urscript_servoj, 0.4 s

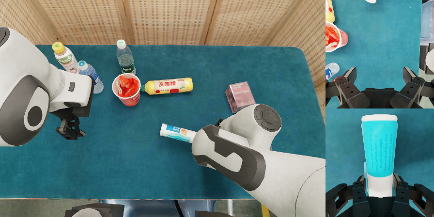R joints 16 -11 -5 -169 26 160 43, 331 -181 87, 4 18 -98, -98 20 0, 44. L joints -2 -40 1 -155 -5 114 44, 326 223 289, -2 -9 -100, -100 -3 2, 85. Camera 147 -15 861, 36 3 -93, 7 -100 0
servoj([0.2792, -0.1900, -0.0876, -2.9514, 0.4530, 2.7981, 0.7532]) # right
rq_move(122) # right
servoj([-0.0326, -0.6951, 0.0110, -2.7083, -0.0952, 1.9961, 0.7668]) # left
rq_move(0) # left

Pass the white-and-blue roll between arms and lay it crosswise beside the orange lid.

servoj([0.2853, -0.3160, 0.0100, -2.9069, 0.3550, 2.6362, 0.8800]) # right
rq_move(241) # right
servoj([-0.0973, -0.6629, -0.0059, -2.7480, -0.2072, 2.0934, 0.7374]) # left
